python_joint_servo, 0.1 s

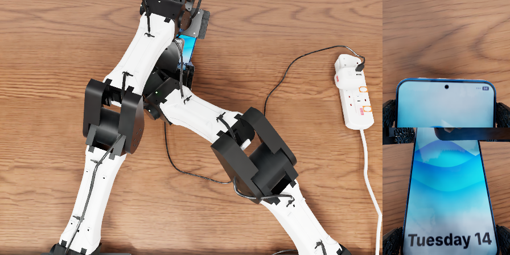R joints 45 141 106 -17 47 43, 493 73 59, 81 -22 -55, -26 -97 2, 76. L joints -20 153 143 -46 -1 -4, 606 43 72, 53 -15 -84, -26 -97 1, 76. Camera 23 25 889, 34 0 -94, 1 -100 0
right.servo_j([0.789, 2.462, 1.851, -0.305, 0.814, 0.759])
right.gripper.move(0.076)
left.servo_j([-0.342, 2.677, 2.497, -0.804, -0.023, -0.077])
left.gripper.move(0.076)

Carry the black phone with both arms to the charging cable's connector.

right.servo_j([0.779, 2.462, 1.882, -0.341, 0.903, 0.804])
right.gripper.move(0.071)
left.servo_j([-0.367, 2.729, 2.594, -0.810, -0.001, -0.038])
left.gripper.move(0.072)
